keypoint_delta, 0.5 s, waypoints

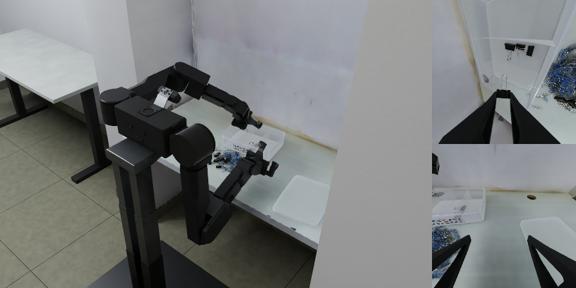R 228 1094 1461, 61 36 71, 76 -1 -65, 99. L 137 1077 1731, 15 84 52, -49 52 -70, 24. Camera 1214, 0 56 83, 100 0 0

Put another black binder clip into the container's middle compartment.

R500500500503500497497500503 L520545507512488518489512484
